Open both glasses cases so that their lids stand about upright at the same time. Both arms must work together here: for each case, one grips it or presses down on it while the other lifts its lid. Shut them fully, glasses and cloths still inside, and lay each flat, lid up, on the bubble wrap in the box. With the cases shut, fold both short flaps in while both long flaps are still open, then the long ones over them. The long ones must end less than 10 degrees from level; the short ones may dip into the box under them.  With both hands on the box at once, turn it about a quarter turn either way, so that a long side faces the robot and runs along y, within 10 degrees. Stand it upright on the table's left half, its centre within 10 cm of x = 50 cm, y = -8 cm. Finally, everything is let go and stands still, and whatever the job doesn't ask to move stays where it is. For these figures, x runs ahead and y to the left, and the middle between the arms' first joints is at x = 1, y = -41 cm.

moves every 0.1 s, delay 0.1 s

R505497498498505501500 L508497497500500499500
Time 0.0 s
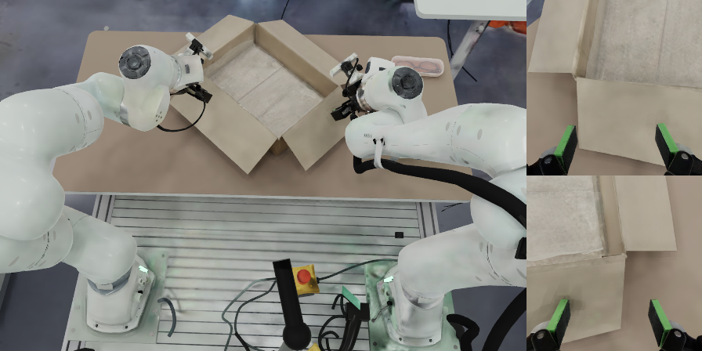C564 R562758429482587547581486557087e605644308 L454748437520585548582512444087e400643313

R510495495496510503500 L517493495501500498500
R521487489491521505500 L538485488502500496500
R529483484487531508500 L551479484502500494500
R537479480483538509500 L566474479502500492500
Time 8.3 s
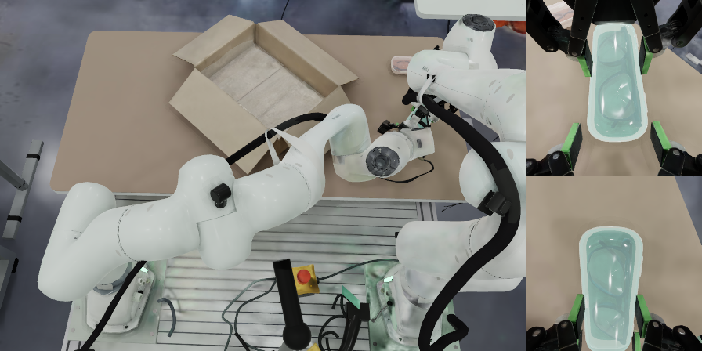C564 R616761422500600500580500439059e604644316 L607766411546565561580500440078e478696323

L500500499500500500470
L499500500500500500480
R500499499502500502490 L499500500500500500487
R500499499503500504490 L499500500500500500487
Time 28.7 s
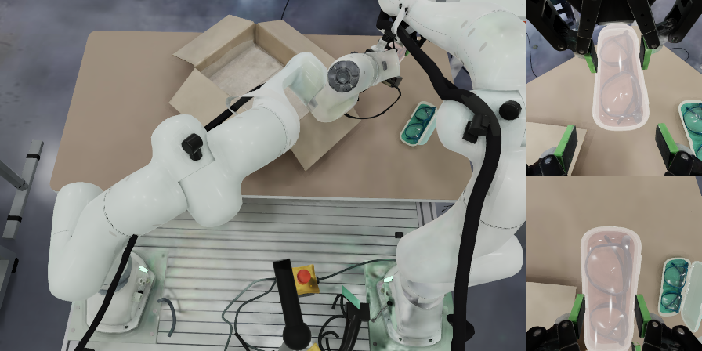C564 R598740464503600498579497439058e604654348 L585742450546564561580500440087e469684338

R500494505502500503490 L508502458
R498496503 L516506457
R496498502 L525509455
R496499502 L527511456
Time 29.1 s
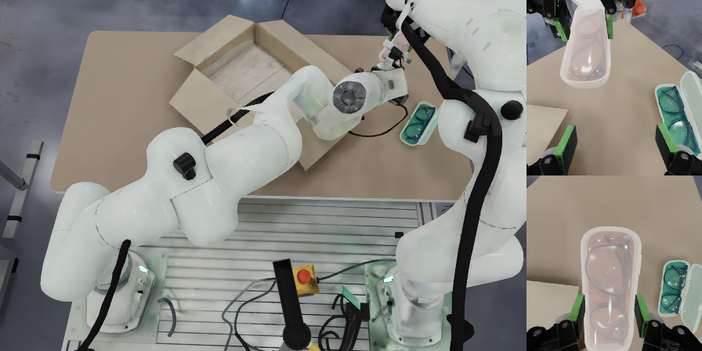C564 R599738465501600500579499439058e604654348 L587742436547564561579500439087e469680329

R496499502 L529511456
R496499502 L529511456
R498499502 L528512457e512521474
L527513459e511523476
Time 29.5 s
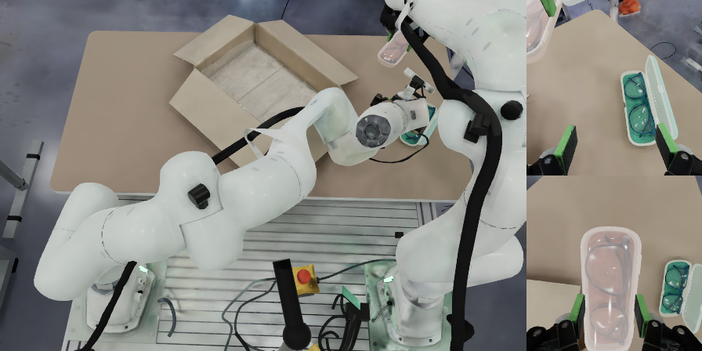C564 R598738466500600500580500439058e604654348 L600747416546564561579500439087e474686318

L521521467499498499500
L514527476498497498500
L506534487497497497500
L504538490497498496500
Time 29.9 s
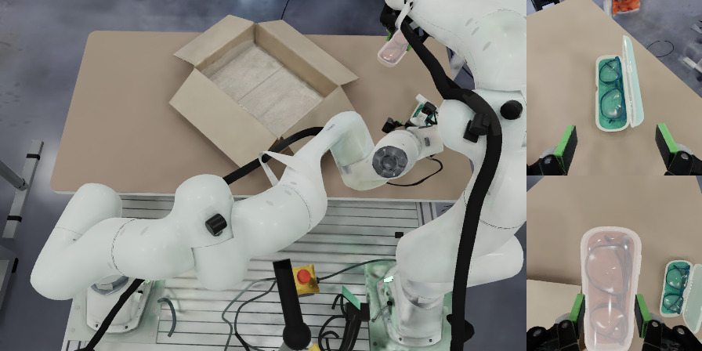C564 R598738466500600500580500439058e604654348 L607756405545564562582498442087e478695312

L501536493498498496500
L501531494498498497500
L501518494
L502510493498500499500
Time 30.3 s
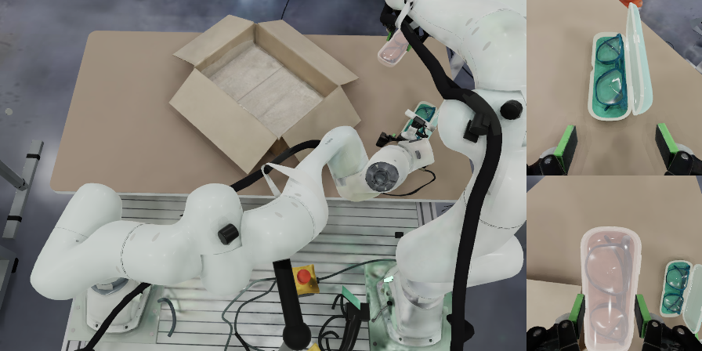C564 R598738466500600500580500439058e604654348 L606770404546564562584493446087e480702311

L502504494
L502503495
L502502495
L502502495
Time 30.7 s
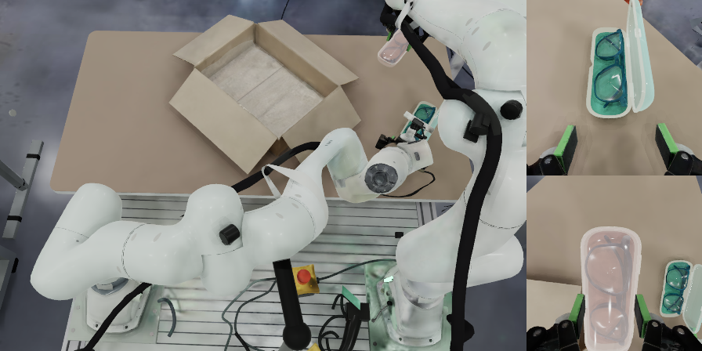C564 R598738466500600500580500439058e604654348 L606771404546564561584492446087e480703311

L502502495
L502502495
L501501497
hold
hold
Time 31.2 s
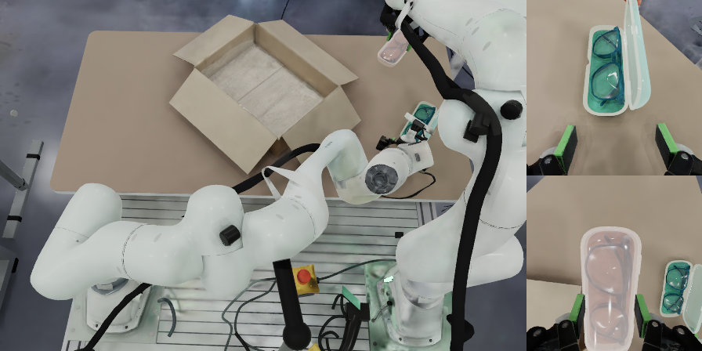C564 R598738466500600500580500439058e604654348 L607771403546564561583491446087e480703311

hold
L501501502
L503502504
L507505511
L511507516500500499500
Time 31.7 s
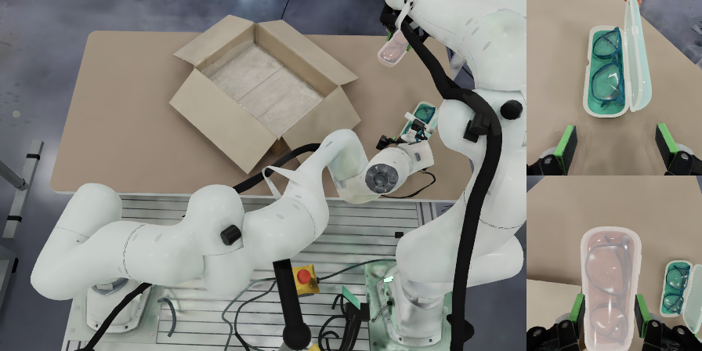C564 R598738466500600500580500439058e604654348 L608772404546564561584491446087e481704312

L512508518498500497493
L512507516497500495493
L508502511496500493485
L505500508495501492490
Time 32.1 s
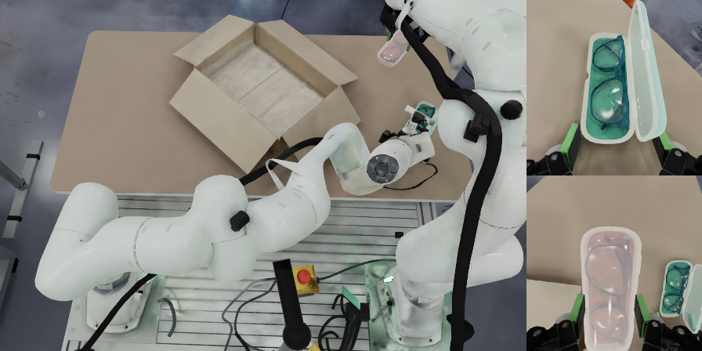C564 R598738466500600500580500439058e604654348 L612775411549564560583486447079e482709320

L500498504494501492482
L496498503494501492490
L495499502495500493481
L496500501496500495490
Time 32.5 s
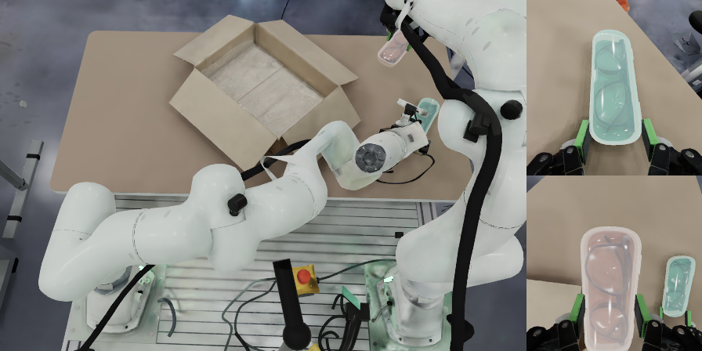C564 R598738466500600500580500439058e604654348 L612773413557562555581472448060e481707324

L497501501498500498491
L497502501499501499491
L498502500
L499502499
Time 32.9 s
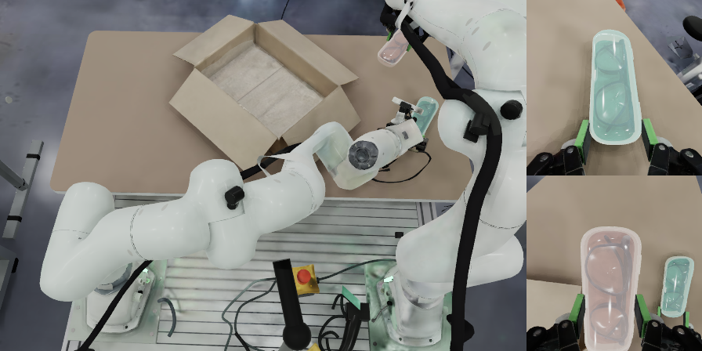C564 R598738466500600500580500439058e604654348 L611773414559561553579468448060e481705326

L499502499499500500528
L499502499499500500528
L496496495502500504527
L493490493504500507517
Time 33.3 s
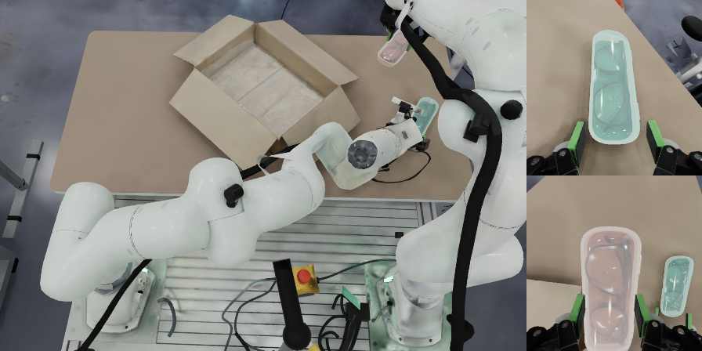C564 R598738466500600500580500439058e604654348 L611773413559561553579468448075e480704325

L486474485507499512508
L480463482510499516500
L464458485509498515500
L454460489506499513500
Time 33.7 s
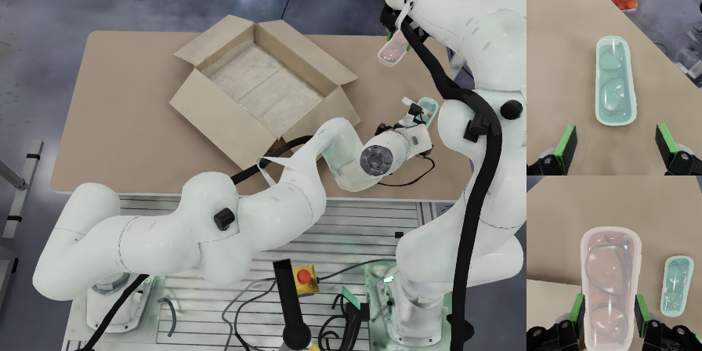C564 R598738466500600500580500439058e604654348 L604762407547565560583490445087e477696314

L439466501502499508500
L434466505499499504500
R499500499 L430469507498500502500
L430469507498501501500
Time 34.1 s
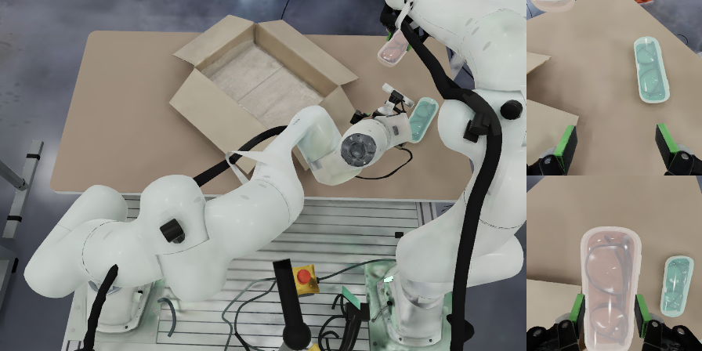C564 R598738466500600500580500439058e604654348 L580747408539568562585500447087e465676304

R494500499 L431469507498501502500
R489500499 L430469506497500502500e449461493
R476501497500502500490 L432469505497499502500e448467492
R468501497 L435470505497500501500
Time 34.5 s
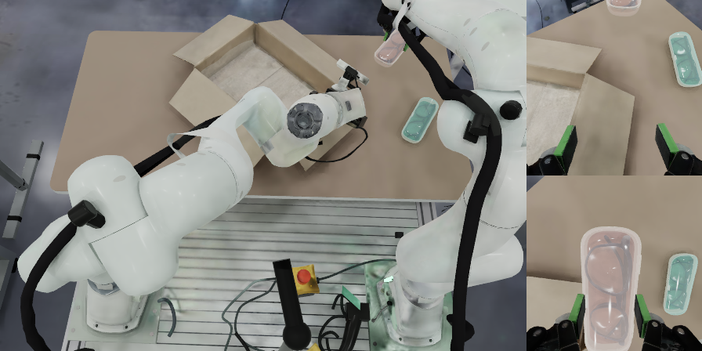C564 R594738466500600500579500439058e604654348 L550734413537572559585500447087e445658303

R479501498 L461482502
R478501498500502500490 L459487508496499497500
R470501498 L450486514495497495500
R472501498 L456491511496498496500
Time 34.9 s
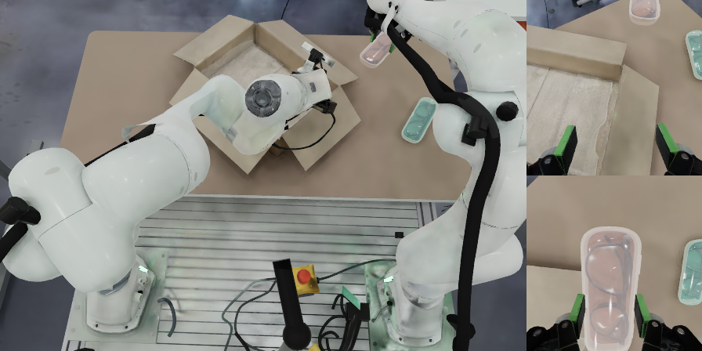C564 R583738465499600500578501437058e601654348 L530726417537574556586496449087e430650303

R474501498500502499490 L461500515493497492500
R491501500 L477498512495497493500
R473501498 L462501520493497491500
R483500499 L478500512495497492500
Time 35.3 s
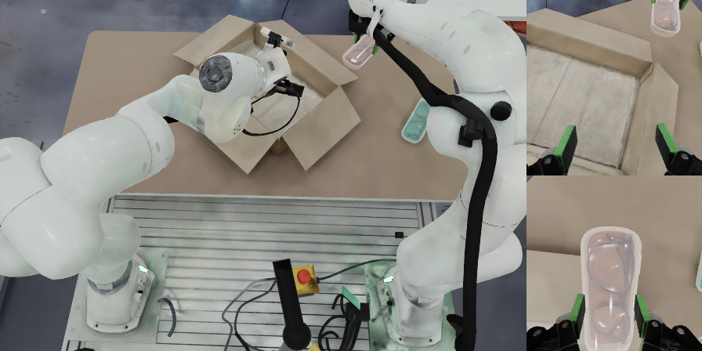C564 R573739464499600500577500436058e599654349 L514726423542575551587483454087e418646306

R475500498500502499490 L462503521493496489500
R486500499 L477502515494496490500
R473501498500502499490 L460506526492496487500
R467501497 L451506531488492482500
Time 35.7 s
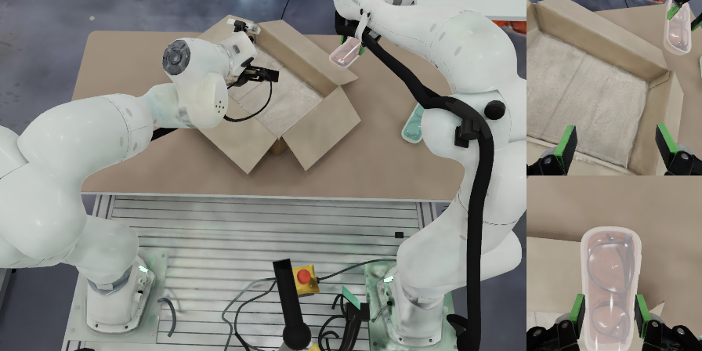C564 R564739463500600500575500434058e596655350 L500728431549574547586465464087e411644312

R457501497500502500490 L436508540486492480500
R457501497500503500490 L440506540486492480500
R461501498500503499490 L442506540487492480500
R460501497 L439508540487492480500
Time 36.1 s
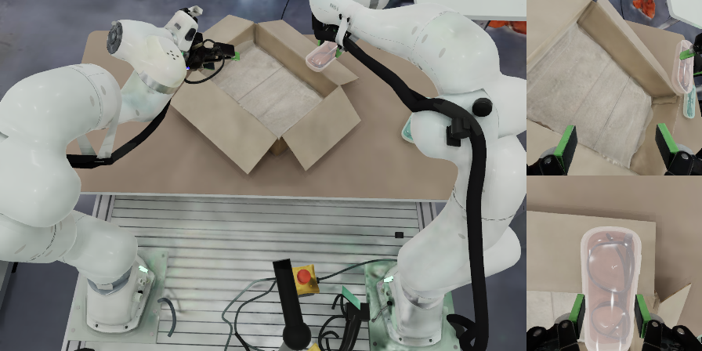C564 R546739462499600500573500432058e592657352 L475731447563567539576436486087e406643321

R458501497501502499490 L439508540486491480500
R462500497501503500490 L443506538487492482500
R465500497 L447507536488493483500
R474500499500502499490 L461505527491494487500
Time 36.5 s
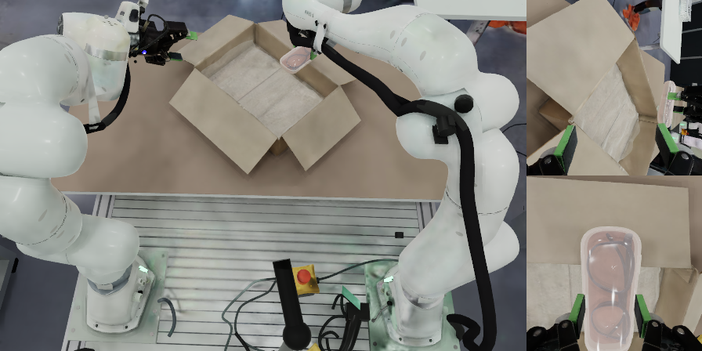C564 R529740460499600500571501430058e586661355 L449735463576554536554417511087e403645334

R482501500 L472503520494496491500
R492500501 L489499509497498496500
R498499500 L495499504
hold
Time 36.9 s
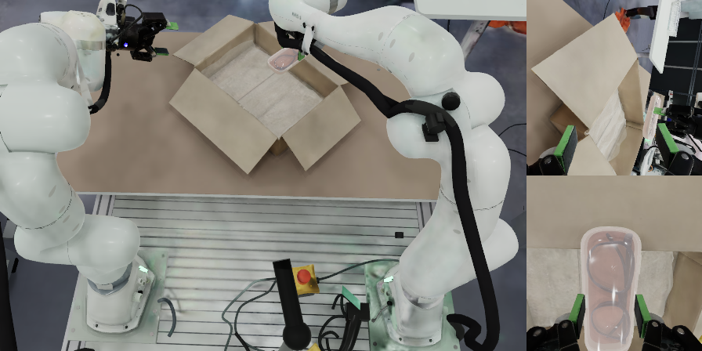C564 R522740460500600500570500428058e583663357 L439736470580548536544412520087e402647343

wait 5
R492500499
R485501498
R467502498
R455504498
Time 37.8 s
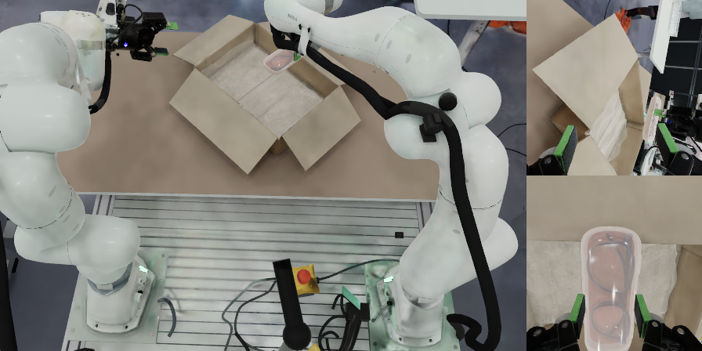C564 R518740459500600500570500428058e581665358 L439736470580549535544413520087e402647344

R450513498
R453521498
R468534501
R479542502
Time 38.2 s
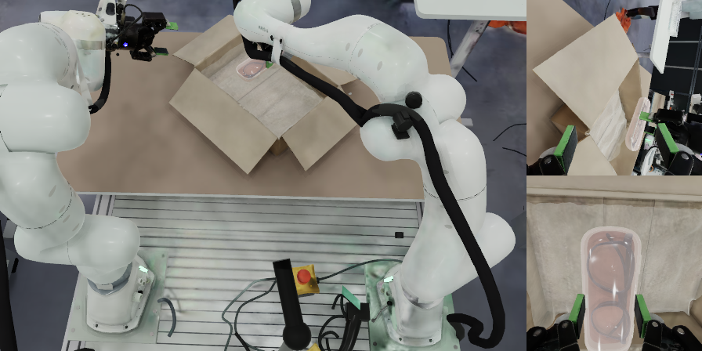C564 R498747458500600500570500429058e572673363 L439736470580549536544413520087e402647344

R493545502
R498542501
R501531501
R500525501
